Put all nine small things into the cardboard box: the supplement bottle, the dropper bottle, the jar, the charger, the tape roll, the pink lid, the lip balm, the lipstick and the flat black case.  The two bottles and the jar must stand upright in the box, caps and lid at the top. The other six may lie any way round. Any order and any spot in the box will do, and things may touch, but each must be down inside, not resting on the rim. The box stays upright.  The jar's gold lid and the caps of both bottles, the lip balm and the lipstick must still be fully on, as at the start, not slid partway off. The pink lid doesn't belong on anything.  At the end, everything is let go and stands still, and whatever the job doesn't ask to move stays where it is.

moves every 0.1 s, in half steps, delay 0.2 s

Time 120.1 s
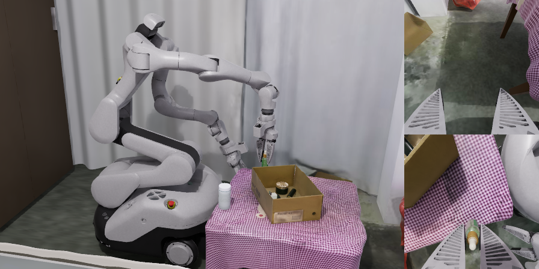C521 R583713708500600501420500560031e514603682 L570767765549586489476502403119e457663803 E500536

R499468496
R500468498
R500470498
R498482499
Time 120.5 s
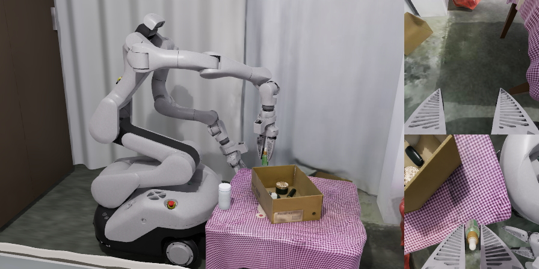C521 R583709706500600500420500561031e515600680 L570767765549586489476502403119e457663803 E500536

R498494499
R496500499
R496500499
R496500499
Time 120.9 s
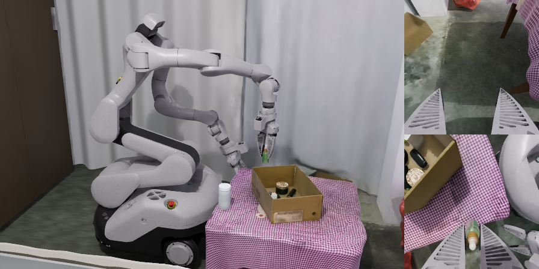C521 R583705706500600500420500561031e516597678 L570767765549586489476502403119e457663803 E500536

R496500499
R497500497
hold
hold
hold
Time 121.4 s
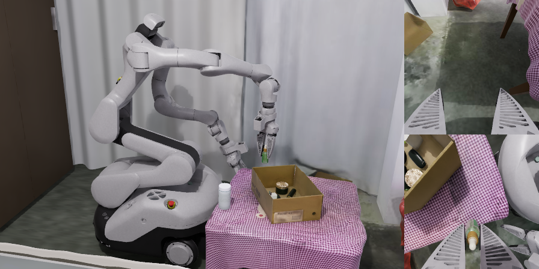C521 R583705706499600500421499561031e516597678 L570767765549586489476502403119e457663803 E500536

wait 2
R507484470498508499500e503486485
R519440395496526499500e506452445
R525388318495544497500e502414401
R515354291497554497500e488392379
R496358314501552498500e474396389
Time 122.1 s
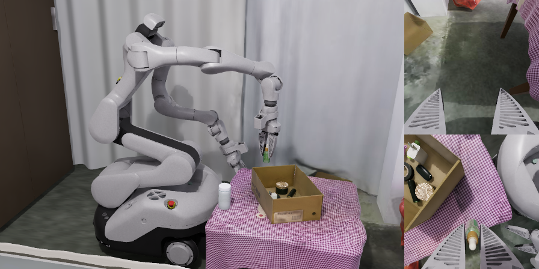C521 R583701698499600500426499567031e517594674 L570767765549586489476502403119e457663803 E500536

R491398381503536497500e475426426
R497452449501516498500e486466466
R499486488
hold
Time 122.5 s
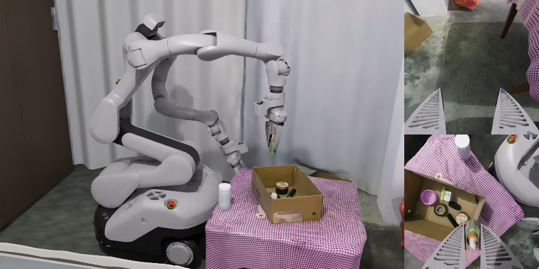C521 R584676663500600500453500588031e513575654 L570767765549586489476502403119e457663803 E500536

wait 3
R498520492e498510492
R493566477502506500500e495534481
R485624460504512499500e490566467
R471662445502518501500e483588461
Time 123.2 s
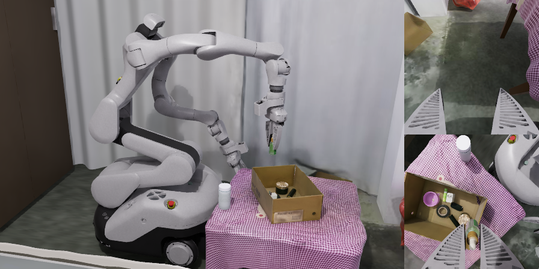C521 R583677661500600500454500589031e513576652 L570767765549586489476502403119e457663803 E500536

R457672440500522502500e479592462
R455650441498522500500e475580465
R466600459500516500500e480554474
R482546486e489526490
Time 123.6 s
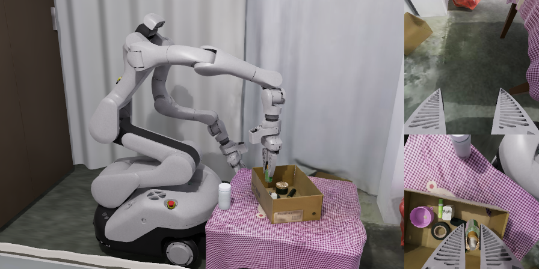C521 R578706650500600500466500594031e510590645 L570767765549586489476502403119e457663803 E500536

R496514499
R503504503
R505502505
R505502505
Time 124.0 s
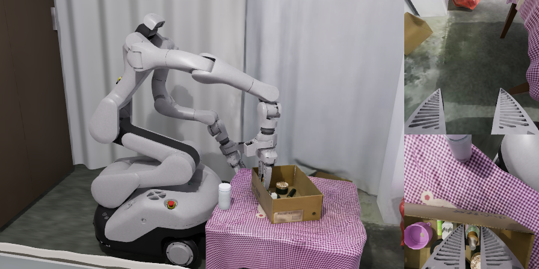C521 R574715646500600500471500596031e507595642 L570767765549586489476502403119e457663803 E500536

R505502505
R505500505
hold
hold
hold
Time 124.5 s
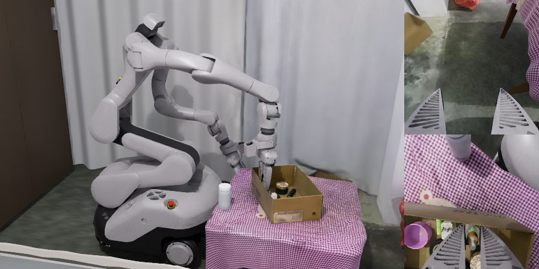C521 R574715646500600500471500596031e508596642 L570767765549586489476502403119e457663803 E500536

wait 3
R500504500
R502510501498498500500
R500512500
R499514496
R498512492
R496510493
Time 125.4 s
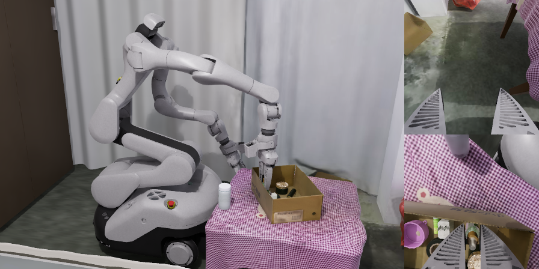C521 R575717648500600501471499596031e508597643 L570767765549586489476502403119e457663803 E500536

R496506493
R498504492
R498502490498500500515
R498502490498500500515
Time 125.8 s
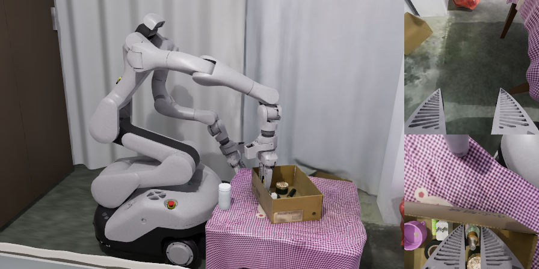C521 R575718648500600501471499596031e508598644 L570767765549586489476502403119e457663803 E500536

R498502490498500500511
R496502491e501488498
R497488497e501476496
R508468508
